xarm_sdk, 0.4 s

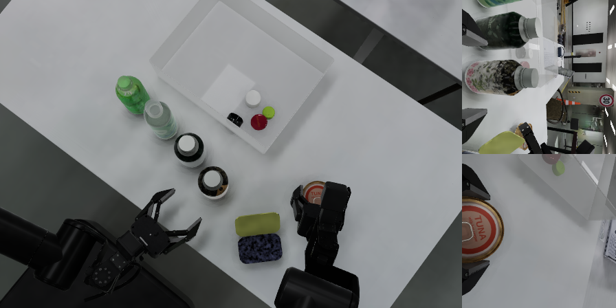R 595 -310 39, 60 28 -74, 42 -91 -1, 76. L 396 -95 85, 95 -17 -26, -17 -99 1, 78. Camera 409 -205 1027, 14 11 -98, 61 -80 0
right.set_servo_cartesian([595.0, -310.2, 38.8, -179.5, -41.9, 24.3])
right.set_gripper_position(606)
left.set_servo_cartesian([396.2, -95.2, 84.7, 178.7, -75.1, -8.6])
left.set_gripper_position(620)

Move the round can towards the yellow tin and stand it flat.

right.set_servo_cartesian([576.6, -325.2, 35.1, -180.3, -41.7, 27.5])
right.set_gripper_position(274)
left.set_servo_cartesian([396.2, -95.1, 84.6, 178.7, -75.1, -8.6])
left.set_gripper_position(623)
